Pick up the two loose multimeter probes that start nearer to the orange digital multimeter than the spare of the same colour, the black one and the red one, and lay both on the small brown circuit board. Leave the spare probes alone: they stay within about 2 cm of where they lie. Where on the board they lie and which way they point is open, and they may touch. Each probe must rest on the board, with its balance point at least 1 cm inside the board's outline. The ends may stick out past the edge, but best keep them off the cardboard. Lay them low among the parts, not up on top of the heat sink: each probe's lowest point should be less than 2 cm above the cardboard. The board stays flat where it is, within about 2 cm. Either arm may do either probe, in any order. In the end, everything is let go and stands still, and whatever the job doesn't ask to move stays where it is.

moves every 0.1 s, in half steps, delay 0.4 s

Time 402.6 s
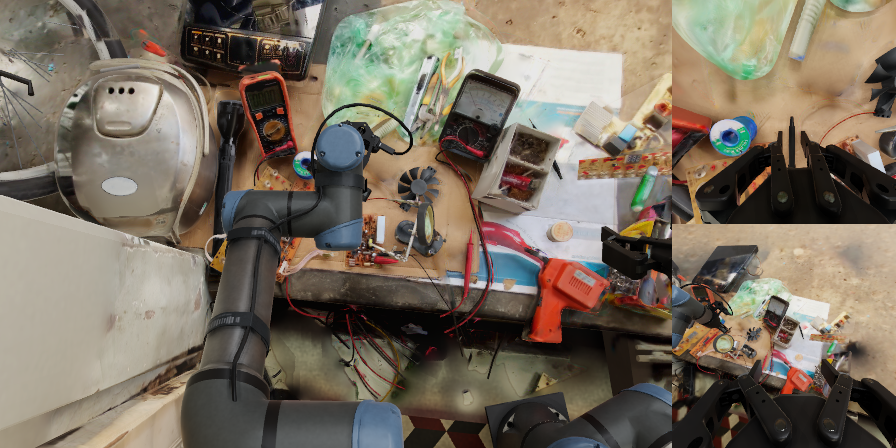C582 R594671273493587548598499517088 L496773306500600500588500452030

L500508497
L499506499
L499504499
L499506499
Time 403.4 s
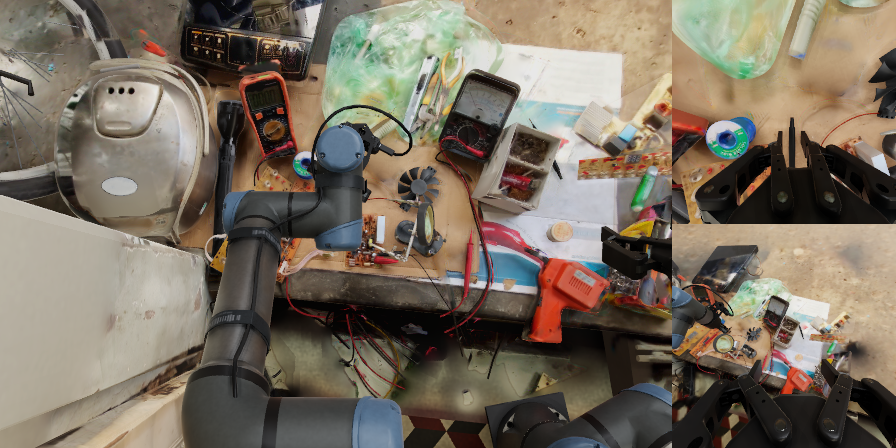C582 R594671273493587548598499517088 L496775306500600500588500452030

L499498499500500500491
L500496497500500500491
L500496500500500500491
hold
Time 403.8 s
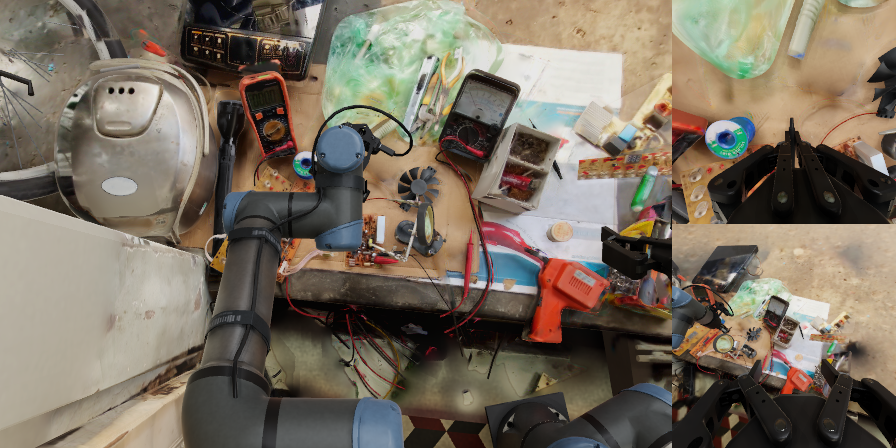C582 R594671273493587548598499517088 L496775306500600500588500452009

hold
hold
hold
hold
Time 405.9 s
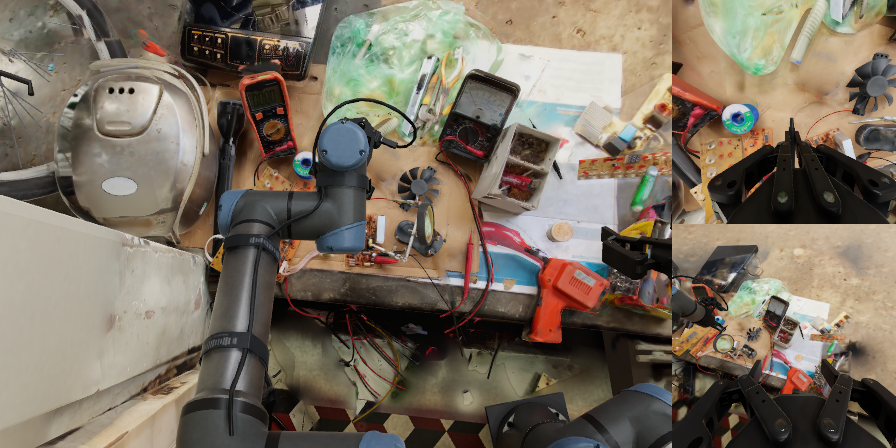C582 R594671273493587548598499517088 L497762303500600500593500462009

L514496475500486500491
L513502477499486499491
L514504478500488500491
L513504479500488500491
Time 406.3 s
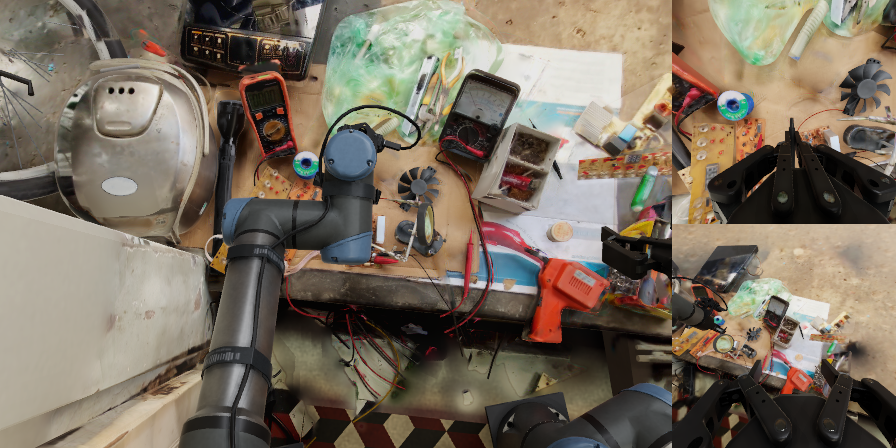C582 R594671273493587548598499517088 L500760298500600500596500473009

L512504481500490500491
L510502485500490500491
L510504485500492500491
L509502487500492500491
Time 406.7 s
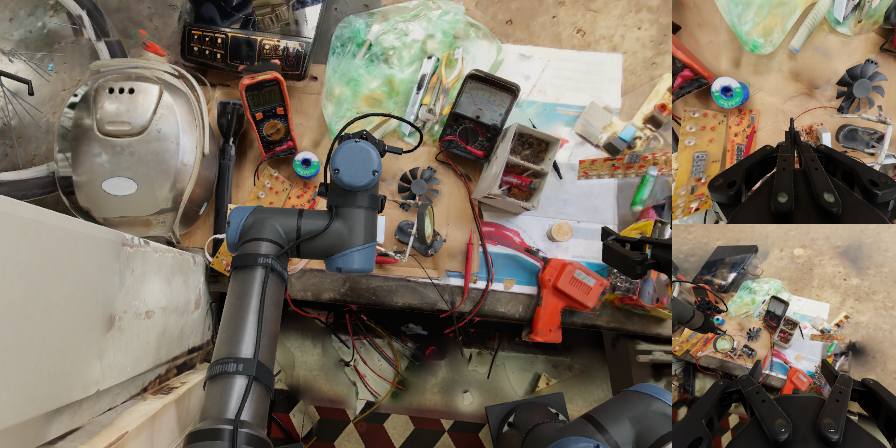C582 R594671273493587548598499517088 L503760294500600500598500481009

L506504487500494500491
L506502490500494500491
L506504490
L505502491500496500491
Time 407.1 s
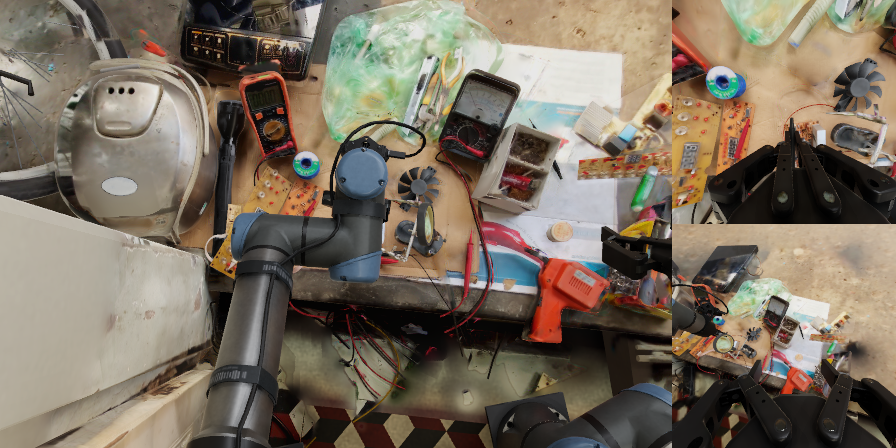C582 R594671273493587548598499517088 L504761292500600500599500487009

L505504491500496500491
L505502491
L505504491499496499491
L504502493
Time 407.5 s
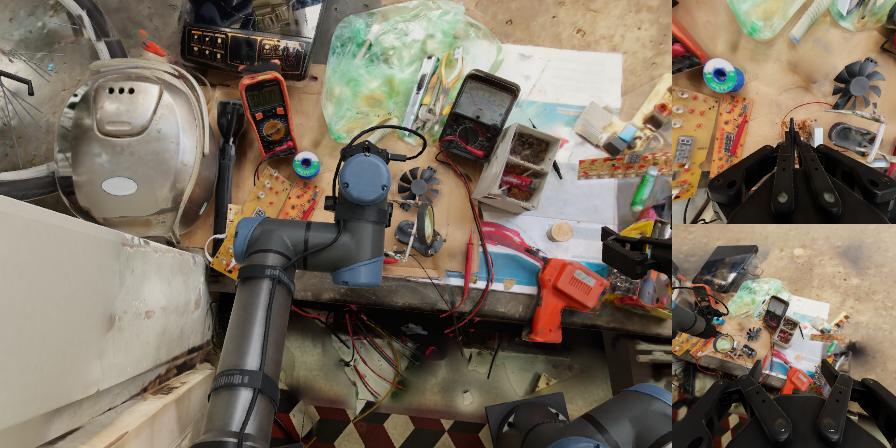C582 R594671273493587548598499517088 L505761290500600500599500489009

L504502493
L504502493499498501491
L504504493
L504504493500496500491
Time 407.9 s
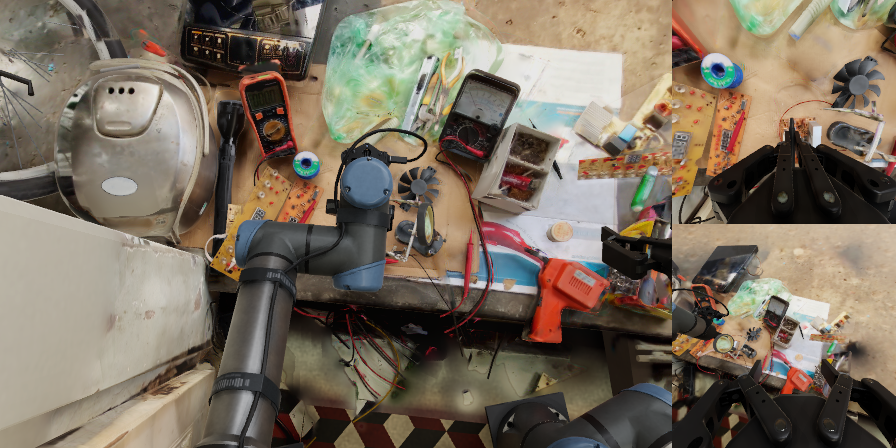C582 R594671273493587548598499517088 L506761289501600500600499492009

L502504494
L502502494
L502502494500498500491
L502502494
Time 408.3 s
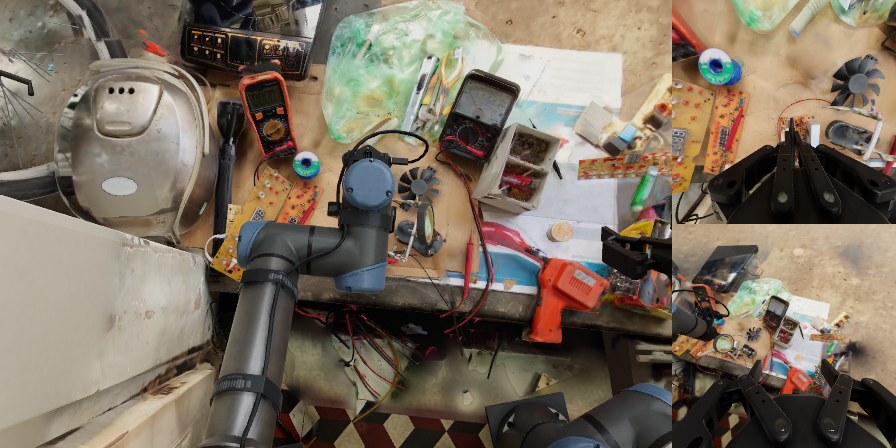C582 R594671273493587548598499517088 L507761288500600500600500493009

L505502494
L504502496499498501491
L503502497
hold
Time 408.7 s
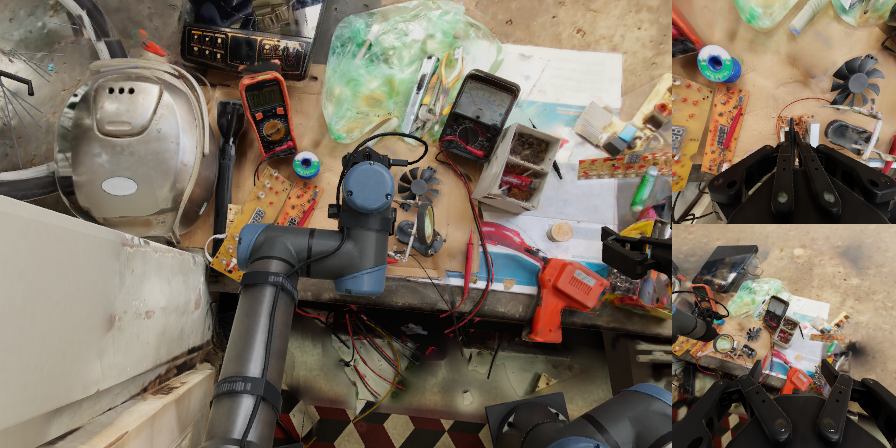C582 R594671273493587548598499517088 L507761287500600500600500495009

hold
hold
hold
hold
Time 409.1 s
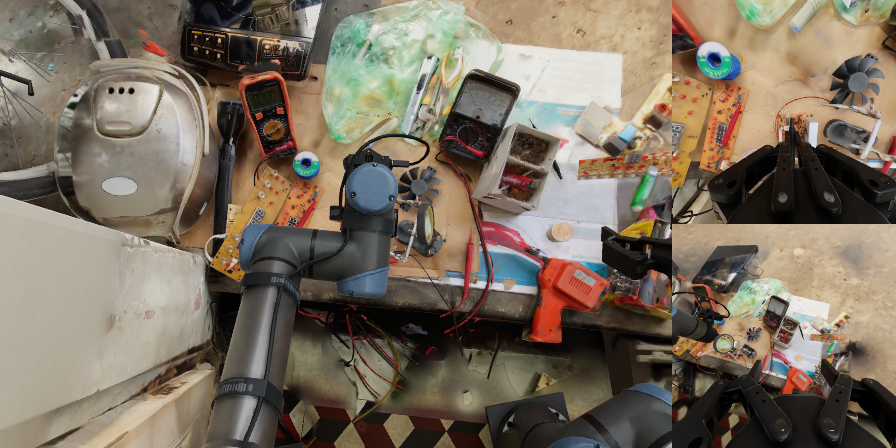C582 R594671273493587548598499517088 L508761287500600500600500496009

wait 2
L501508499
L503514500
L503518500
L503518500500498500491
L501516499
L501516499
L501510499
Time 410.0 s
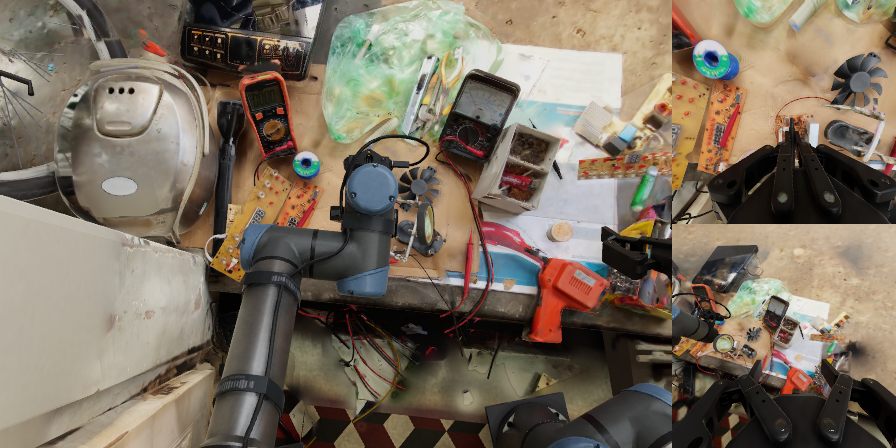C582 R594671273493587548598499517088 L508763287500600500600500496009

L501510499
L501508499
L501510499
L501510499
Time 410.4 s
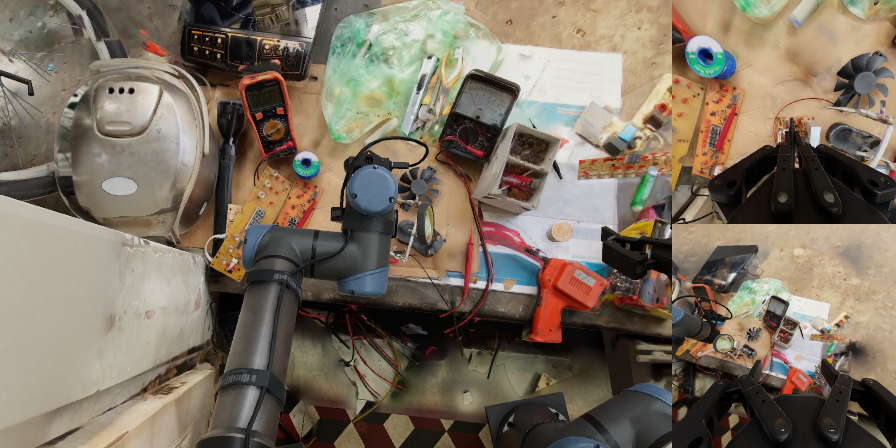C582 R594671273493587548598499517088 L508766287500600500600500497009

L500510500
L500508500
L499506499
L500506497
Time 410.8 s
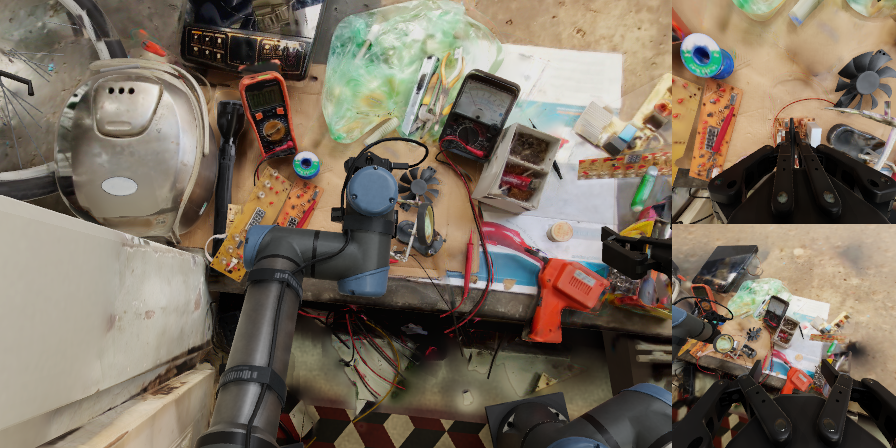C582 R594671273493587548598499517088 L508767287500600500600500497009

L500508497
L500508500
L500506500
L500506500
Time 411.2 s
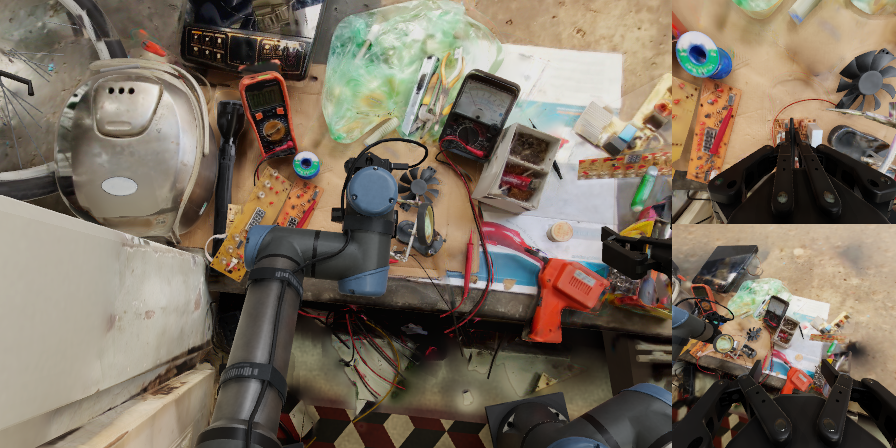C582 R594671273493587548598499517088 L508768287500600500600500497009

L500506500
L501506499
L500506497
L500506497
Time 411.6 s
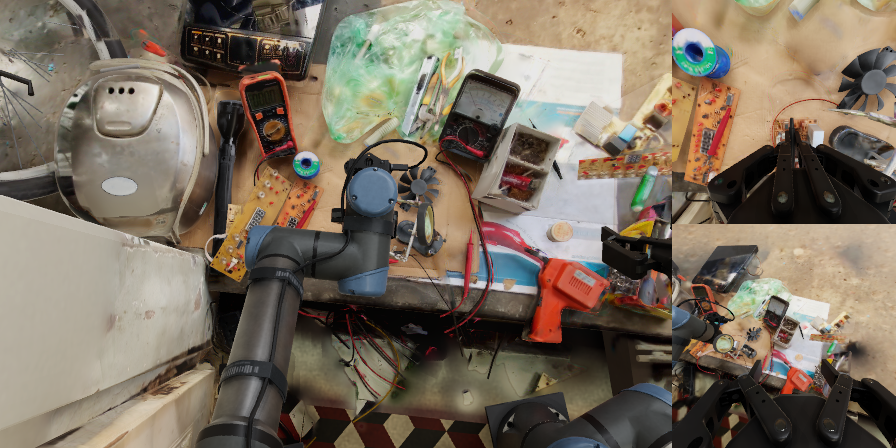C582 R594671273493587548598499517088 L508769287500600500600500497009

L499506499
L500504500
L500502500500500500514
L500502500500500500510
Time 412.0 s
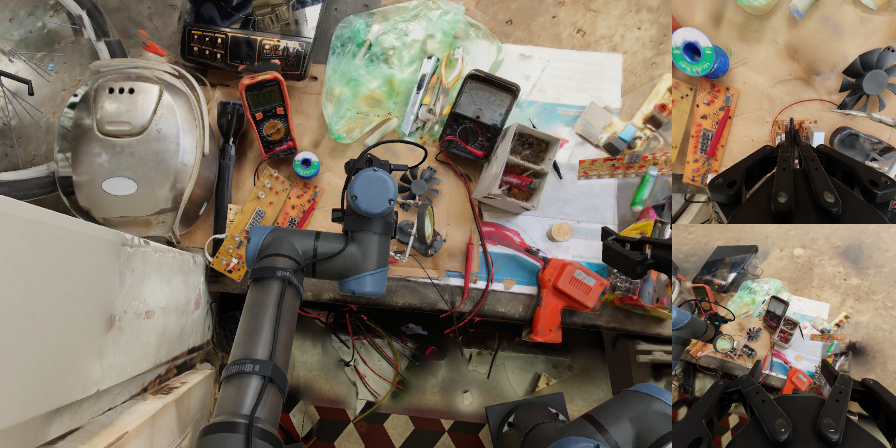C582 R594671273493587548598499517088 L508770287500600500600500497009

L500500500500500500510
hold
hold
hold
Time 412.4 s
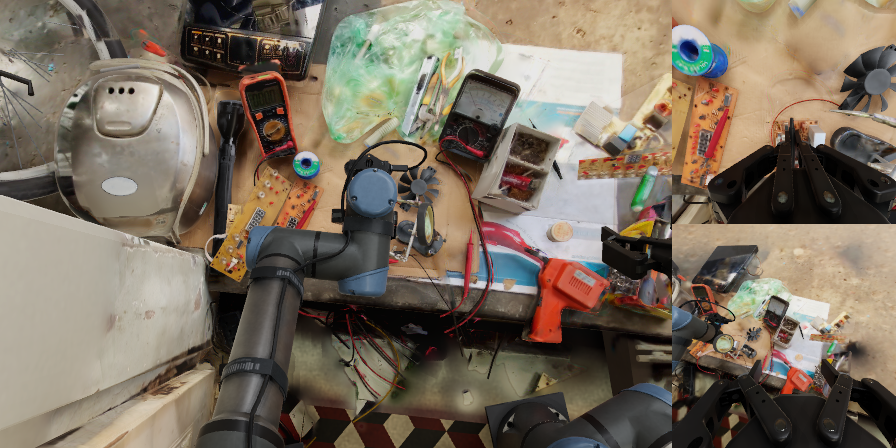C582 R594671273493587548598499517088 L508771287500600500600500497018

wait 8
L499488499
L499476499
L497466500
L497466503
L497466503
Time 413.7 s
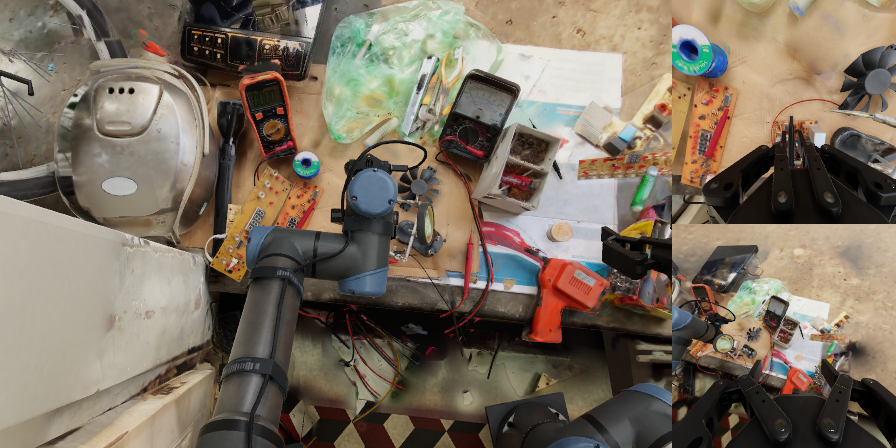C582 R594671273493587548598499517088 L508771287500600499600500497019

L492470503501504499500
L485472505501510499500
L479474505500514500500
L478474504500514500500
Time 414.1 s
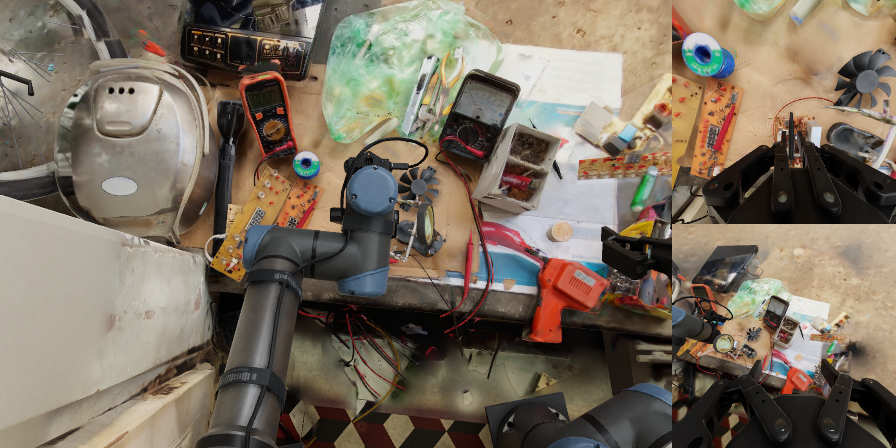C582 R594671273493587548598499517088 L508765287500600499600500497019

L478474504500514500500
L482478505500512500500
L480486504500512500500
L473492506501512501500
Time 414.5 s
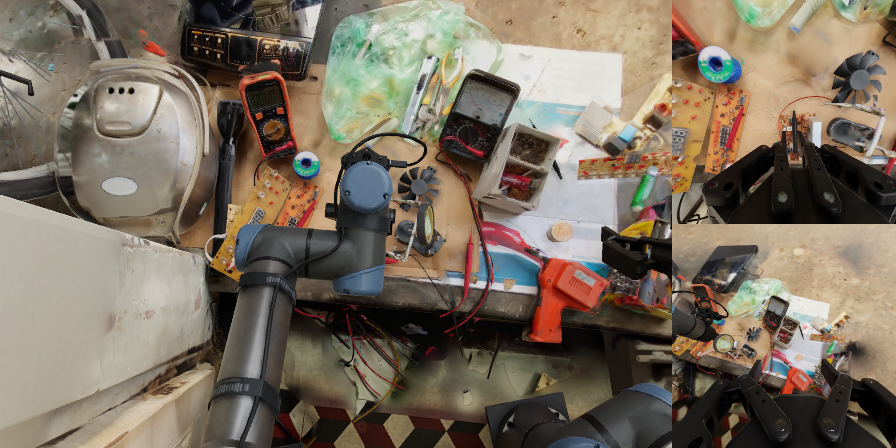C582 R594671273493587548598499517088 L505760288500600499599500489019

L466496505500514500500
L468498506500514500500
L468496506500514500500
L472496507501512499500
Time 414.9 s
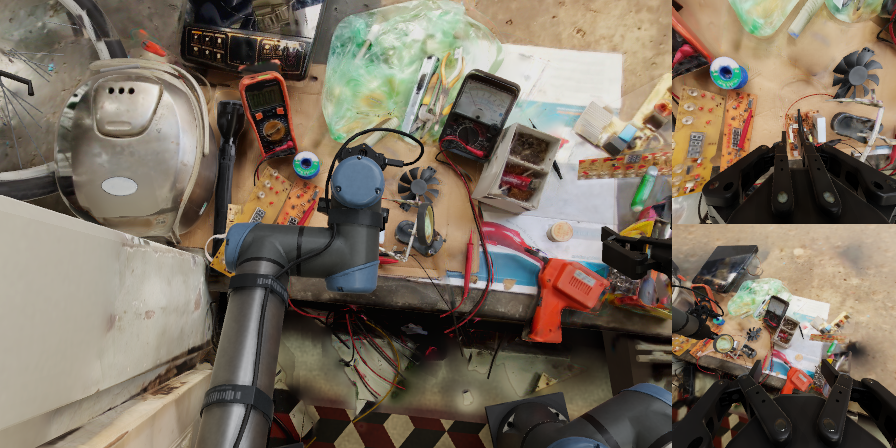C582 R594671273493587548598499517088 L501757288500600500598500481019

L471498506500514500500
L469500505500514500500
L469500505500514500500
L472500505500512500500
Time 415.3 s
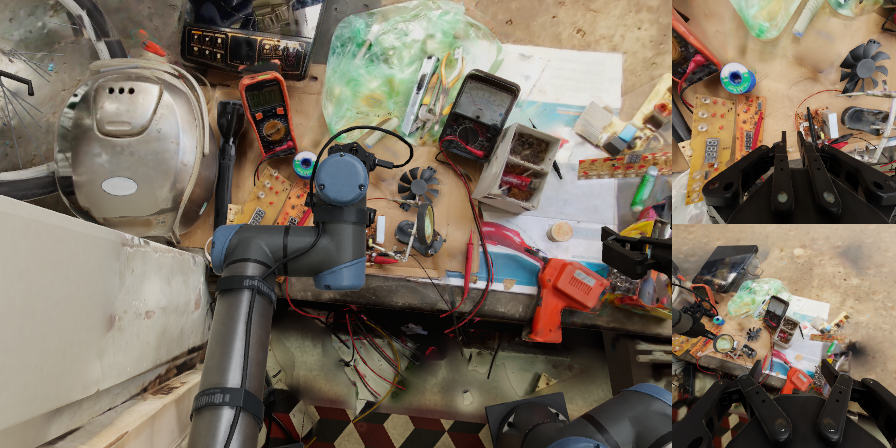C582 R594671273493587548598499517088 L495757289500600500596500473019

L478502504500510500500
L479502503500510500500
L480502504500508500500
L483502504500508500500
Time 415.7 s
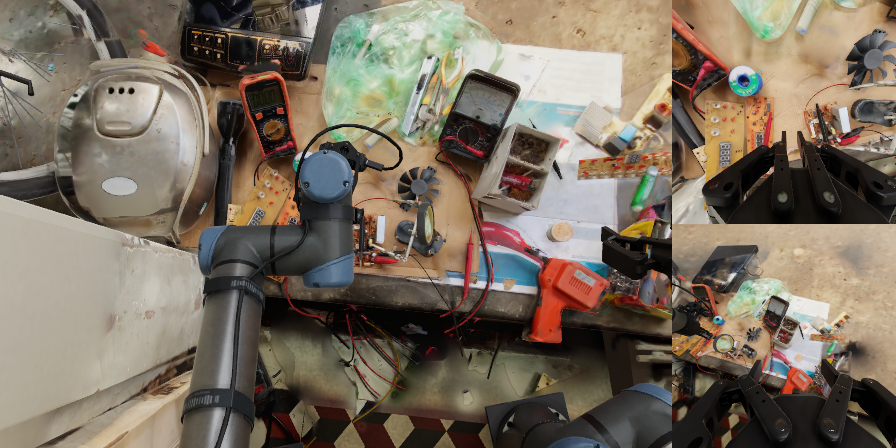C582 R594671273493587548598499517088 L490757290500600499594500465019

L486502504500506500500
L486502504500506500500
L486502504500506500500
L486502504
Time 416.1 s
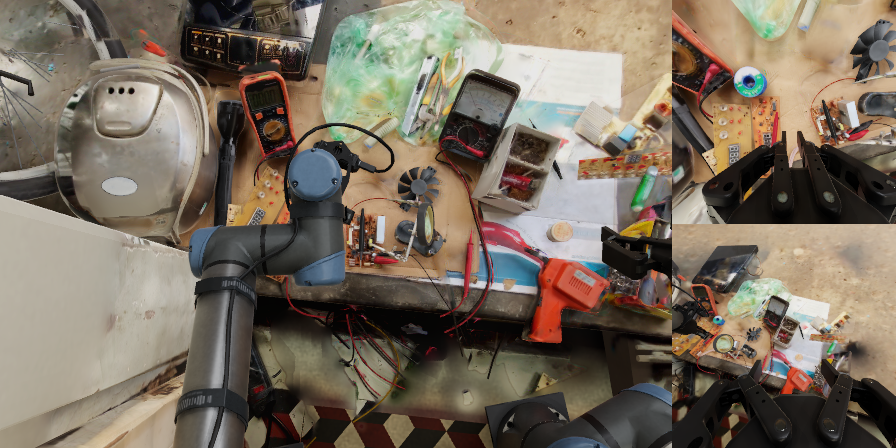C582 R594671273493587548598499517088 L487757291500600499592500460019

L487502502500504500500
L490502502500504500500
L490502502
L490502502500504500500
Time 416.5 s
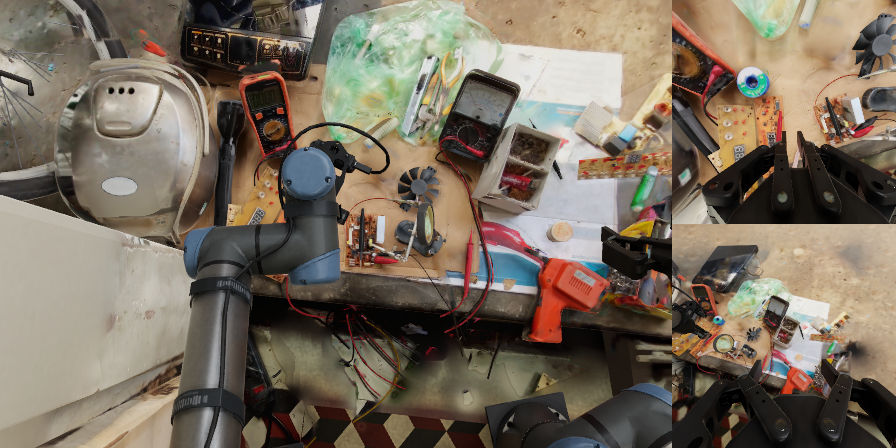C582 R594671273493587548598499517088 L484757291500600499590500456019

L492502503
L493502502500504500500
L493502502
L493502502500504500500
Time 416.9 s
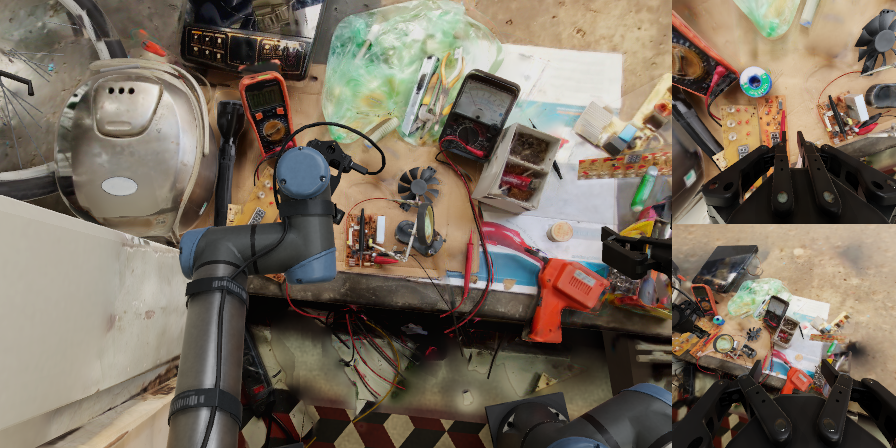C582 R594671273493587548598499517088 L482757291500600499589500454019

L494502500
L494502500
L494502500500502500500
L494502500
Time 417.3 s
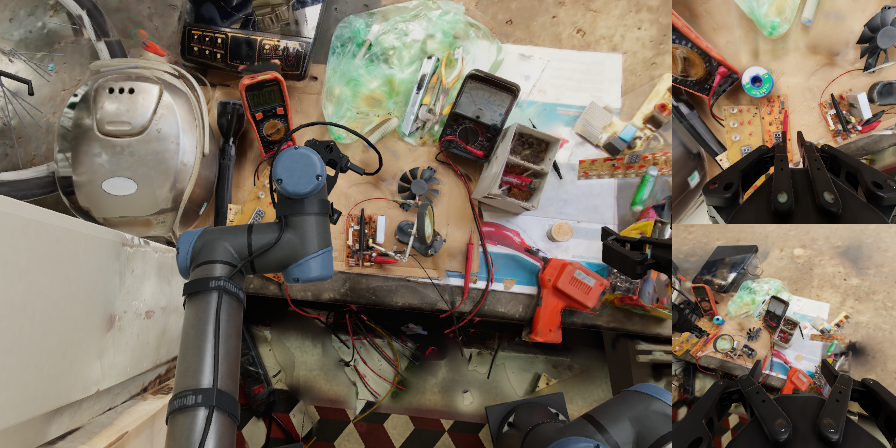C582 R594671273493587548598499517088 L481757292500600499588500453019

L494502500
L493502502500502500500
L493502502
L496502502500504500500
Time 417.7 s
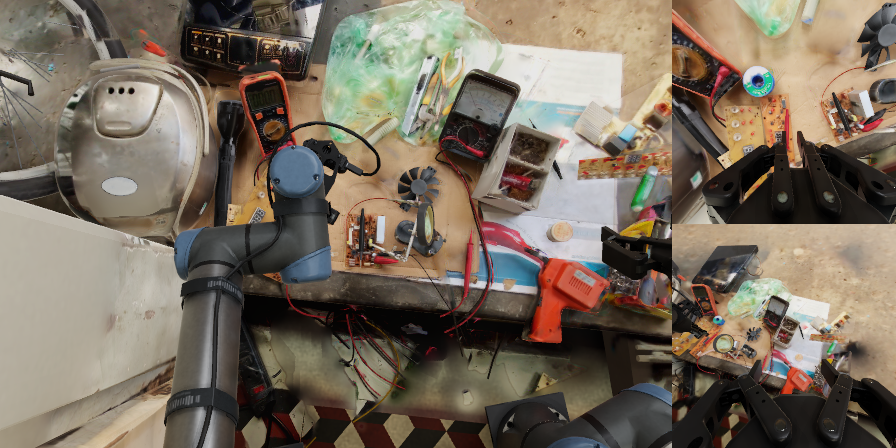C582 R594671273493587548598499517088 L480757292500600500587500451019

L497502500
hold
hold
hold
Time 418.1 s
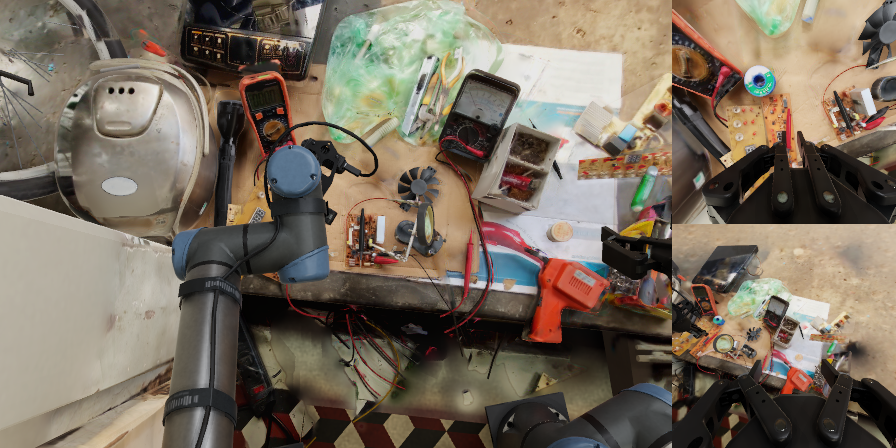C582 R594671273493587548598499517088 L479757292500600500587500450019

hold
L499514501
L500524503
L500530503
L501526501
L500524500
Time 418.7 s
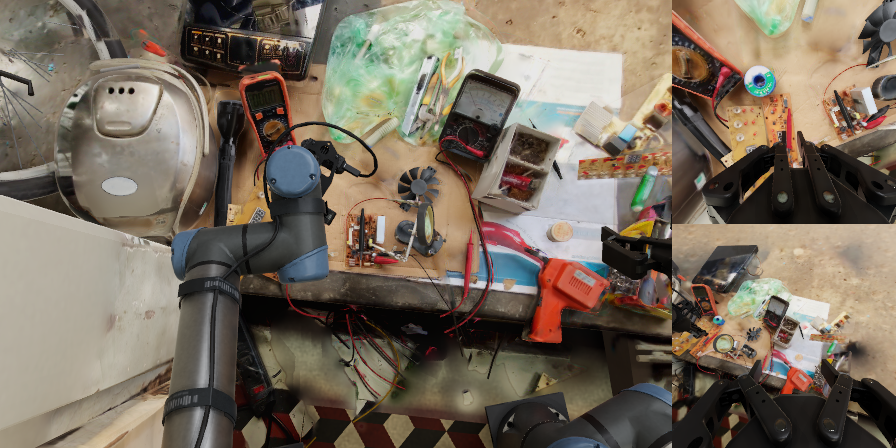C582 R594671273493587548598499517088 L479757292500600500586500449019

L501522499
L501520499500498500500
L500518500
L501518501
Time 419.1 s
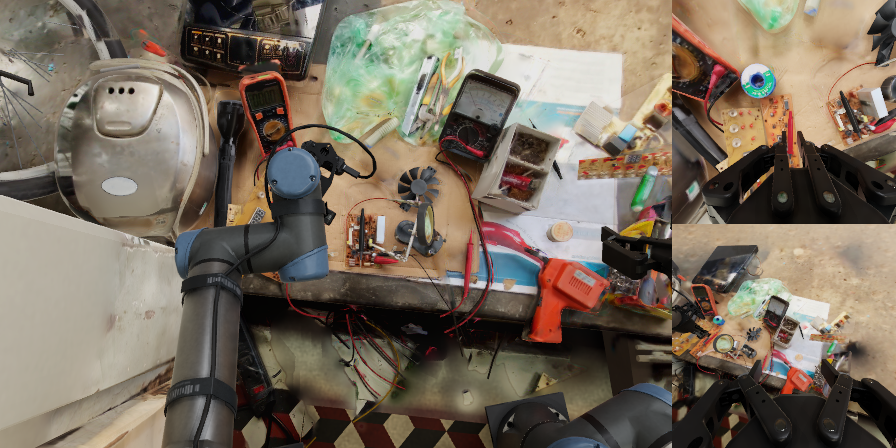C582 R594671273493587548598499517088 L479763293500600500586500449019

L501516501
L500514500
L501510499
L501510499
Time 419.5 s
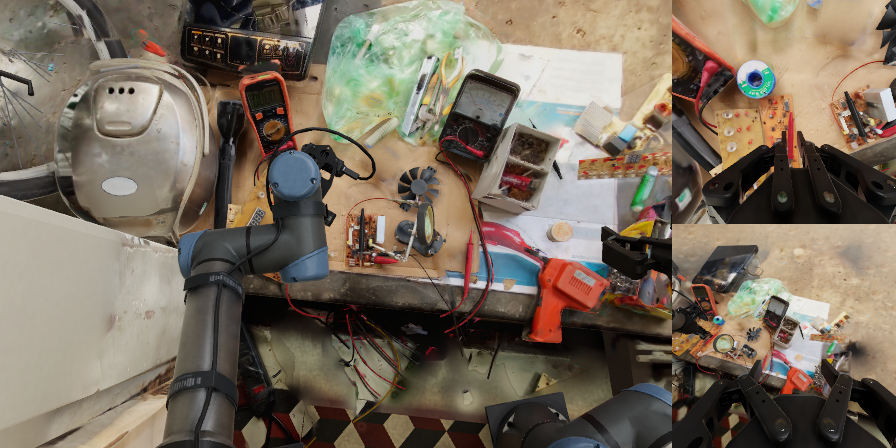C582 R594671273493587548598499517088 L479766293500600500587500450019

L500510500
L500510500
L500508500
L500508500
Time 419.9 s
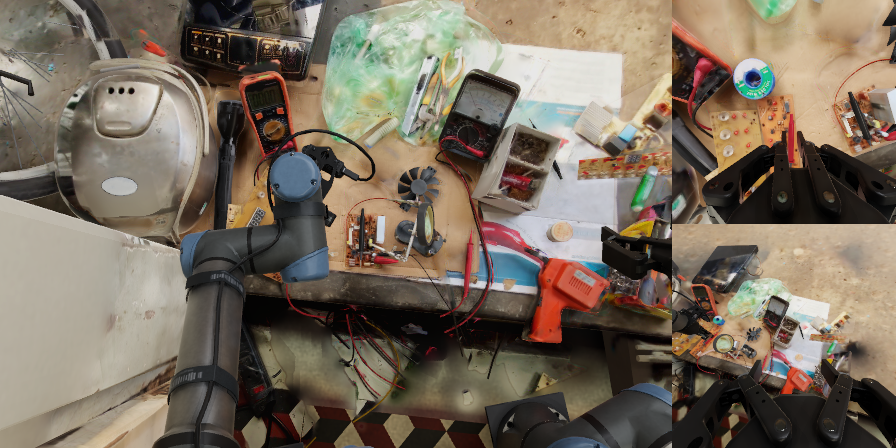C582 R594671273493587548598499517088 L479768292500600500587500450019

L500508500
L500508500
L500506500
L500504500
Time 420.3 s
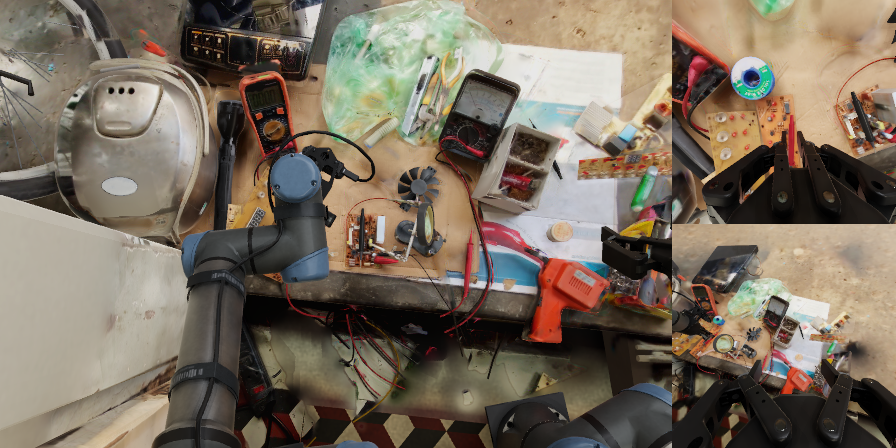C582 R594671273493587548598499517088 L479770293500600500587500450019

L501504499
L501506499
L500506500
L500506500
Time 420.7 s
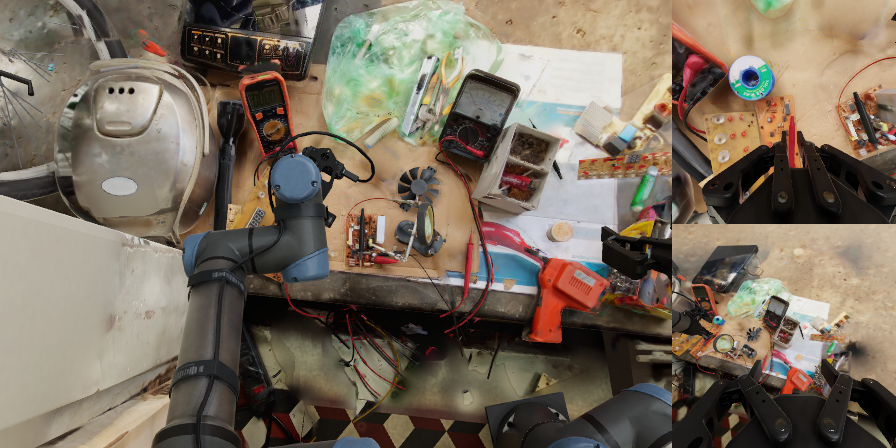C582 R594671273493587548598499517088 L479771293500600500587500450019

L500506500
L500506500
L500506500
L500504500
